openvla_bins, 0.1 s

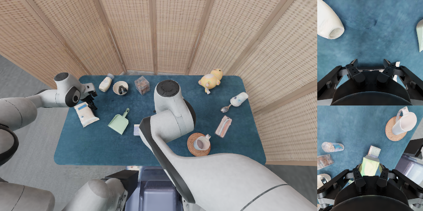R 31 75 661, 1 39 92, 33 87 -37, 58. L -483 -11 911, 3 42 91, 48 79 -38, 84. Camera 869, -1 -39 -92

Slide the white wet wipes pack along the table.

128 128 128 128 128 128 173 125 130 129 128 128 128 251
